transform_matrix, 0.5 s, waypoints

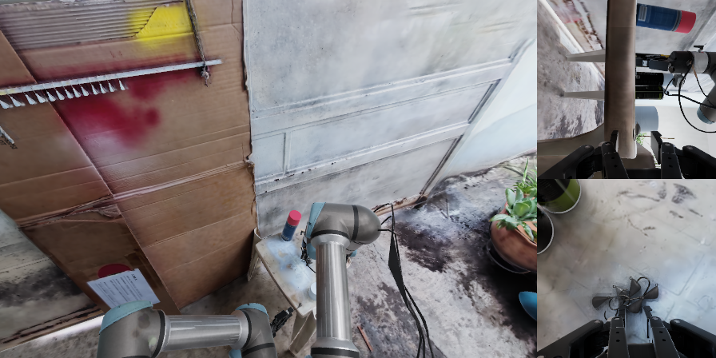R 631 -228 13, -9 8 -99, -88 47 11, 25. L 353 -126 20, 60 -79 -11, 9 -6 99, 46. Camera -40 -14 1371, 68 -1 -73, -2 -100 0
right matrix: -0.474 -0.876 -0.087 0.631 -0.880 0.469 0.080 -0.228 -0.029 0.115 -0.993 0.013; gripper: 0.025
left matrix: 0.796 0.095 0.597 0.353 0.604 -0.063 -0.795 -0.126 -0.038 0.993 -0.108 0.020; gripper: 0.046

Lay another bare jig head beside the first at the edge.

right matrix: -0.476 -0.875 -0.086 0.631 -0.879 0.470 0.080 -0.228 -0.029 0.114 -0.993 0.031; gripper: 0.000
left matrix: 0.853 0.130 0.506 0.387 0.523 -0.209 -0.827 -0.058 -0.002 0.969 -0.246 0.035
